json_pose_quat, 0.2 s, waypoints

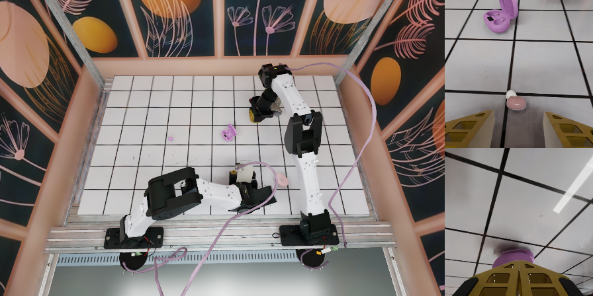R 450 -137 79, -14 36 -92, -94 -34 1, 0. L 230 -78 42, 87 1 -49, 1 -100 -1, 36. Camera -164 1 953, 48 -1 -88, -2 -100 0
{"right": {"position": [0.450, -0.137, 0.079], "rotation": [0.109, -0.802, 0.565, 0.164], "gripper": 0.000}, "left": {"position": [0.230, -0.078, 0.042], "rotation": [0.006, -0.863, -0.001, -0.505], "gripper": 0.036}}

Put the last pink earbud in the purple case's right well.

{"left": {"position": [0.234, -0.075, 0.021], "rotation": [0.002, -0.867, 0.021, -0.497], "gripper": 0.035}}
